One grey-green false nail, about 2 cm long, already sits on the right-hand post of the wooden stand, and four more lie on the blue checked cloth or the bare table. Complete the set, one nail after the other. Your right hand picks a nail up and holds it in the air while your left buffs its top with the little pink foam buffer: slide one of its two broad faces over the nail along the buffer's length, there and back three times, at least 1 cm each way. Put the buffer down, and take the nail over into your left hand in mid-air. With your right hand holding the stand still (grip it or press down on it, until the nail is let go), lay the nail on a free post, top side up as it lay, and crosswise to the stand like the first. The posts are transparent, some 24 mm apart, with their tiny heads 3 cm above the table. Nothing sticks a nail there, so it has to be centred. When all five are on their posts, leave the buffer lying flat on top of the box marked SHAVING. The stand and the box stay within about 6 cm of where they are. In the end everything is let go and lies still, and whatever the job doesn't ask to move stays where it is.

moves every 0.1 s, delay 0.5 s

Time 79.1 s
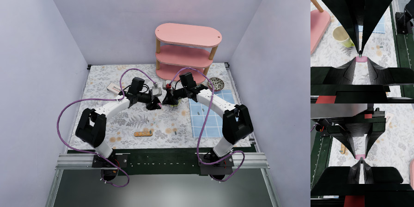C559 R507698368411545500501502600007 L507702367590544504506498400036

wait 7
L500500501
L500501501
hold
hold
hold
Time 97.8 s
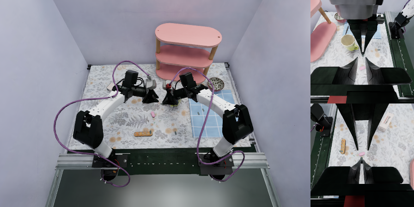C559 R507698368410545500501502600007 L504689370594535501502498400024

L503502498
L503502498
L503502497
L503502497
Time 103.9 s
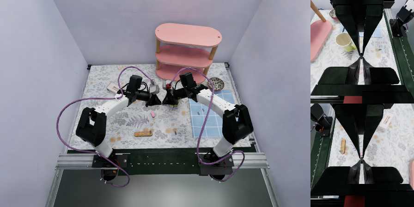C559 R507698368411545500501502600006 L507697369594535499500498400006

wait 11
R500500500500500500524
R500500500500500500524
R500500500500500500519
hold
hold
hold
hold
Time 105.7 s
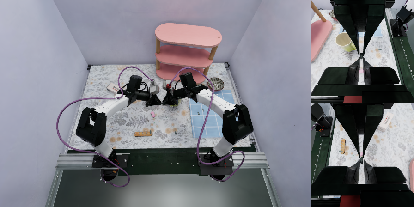C559 R507698368411545500501502600019 L507697369594535500500498400006

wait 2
R503499500
R505499500
R512497500 L498498500
R519494500 L495497500
R524492499 L490497498
R526488499 L487496496
R514489491500502499500 L481496490502499499500
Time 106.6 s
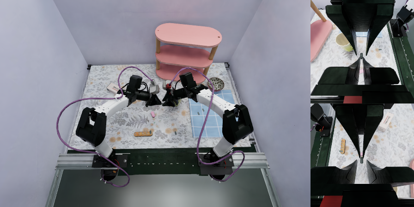C559 R507698368411545500501502600029 L507698369594535500500498400006

R502492484498506498500 L478496484502498498500
R493496484495512495507 L478499477502493498500
R488503485492518492507 L481501477502488498500
R488507494490523490512 L485503481501482498500
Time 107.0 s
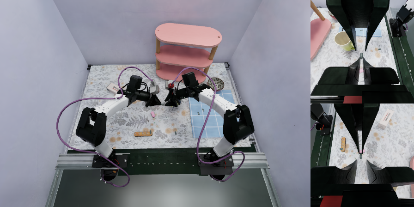C559 R512698368411546500502503600029 L507698368593536499500497400006

R490510500489527490507 L488502488502478499500
R493510504488529490511 L490501493502476499500
R494509505488530491507 L491501494502476499500
R494507505489530492511 L490502496501475499500
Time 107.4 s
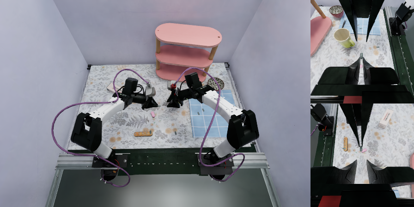C559 R513695364412547503506505600033 L501698364593536503504497400006

R493505506489531493507 L489503497501474499500
R493503506489531495511 L489504497501473499500
R493501507489531496507 L488505497501472499500
R493500508489530497510 L488506498501472498500
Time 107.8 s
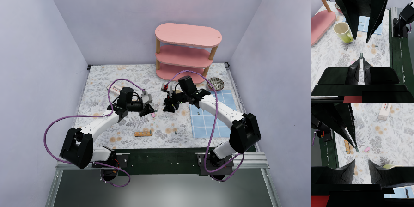C559 R508697360419558513527516595048 L497699356591536521523498403007

R493499509489530497506 L487505500501471498500
R492501508488530498510 L486506501501471498500
R492505508487530498507 L485505501501470498500
R493509506486530499511 L483506501501470499500
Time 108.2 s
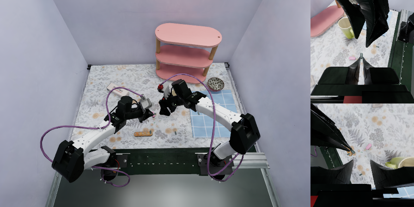C559 R505700358428566523549524584060 L495700351585537538541499409007

R493509506486530499507 L482508500500469499500
R493508505486530501510 L480510500500469499500
R492507506487530502506 L479513499500468500500
R492507505488530503510 L477513499500468500500
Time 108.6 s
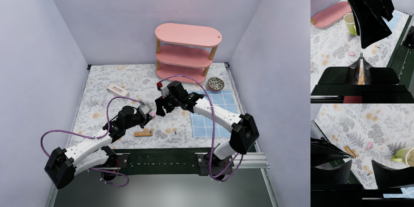C559 R503699357435569530565531570069 L494701347577537553556500417007

R492508505488530503506 L477512499500468500500
R491508505488529504500 L476512499500467500500
R492509505489529505500 L476513498500467500500
R492510504489530506500 L477510497501467500500
